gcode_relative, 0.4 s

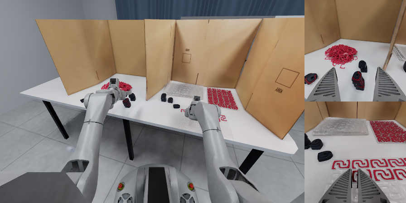R 446 -257 26, 73 -23 -64, -30 -95 0, 17. L 521 238 157, 91 2 -41, 2 -100 -1, 118. Base. Camera -238 26 576, 84 0 -55, 0 -100 0

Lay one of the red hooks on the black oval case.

T1 G91 G1 X-0.1 Y1.7 Z-12.2 A-0.2 B0.0 C0.3 S17.1
T2 G91 G1 X0.0 Y0.0 Z0.0 A0.0 B0.0 C0.0 S119.1
